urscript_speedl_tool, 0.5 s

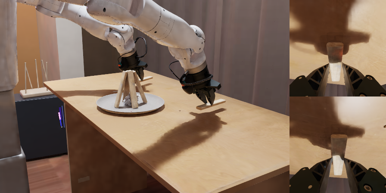R 223 329 1072, 37 87 33, -66 -1 76, 24. L -24 330 1468, 31 86 40, -79 0 61, 24. Camera 370, 0 27 96, 100 1 0

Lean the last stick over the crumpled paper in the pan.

speedl(in_tool([-0.010, 0.008, -0.035, 0.07, 0.09, 0.32]), a=5) # right
rq_move(255) # right
speedl(in_tool([-0.007, -0.001, -0.037, 0.13, 0.13, -0.22]), a=5) # left
rq_move(255) # left
